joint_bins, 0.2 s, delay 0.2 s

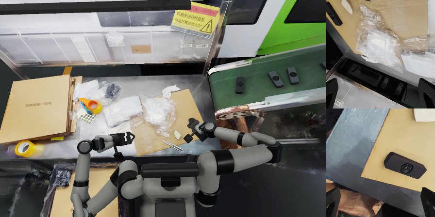R joints -60 71 -86 -125 -33 17 -54, 346 -196 182, 17 -4 -98, 76 64 11, 89. L joints 45 56 76 -146 -21 -76 -49, 276 227 297, 47 -43 -77, 9 89 -45, 89. Camera -130 16 1290, 51 0 -86, -2 -100 -1

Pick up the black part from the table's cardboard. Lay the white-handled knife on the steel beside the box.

128 127 128 136 116 108 136 253 120 122 98 137 106 121 140 253
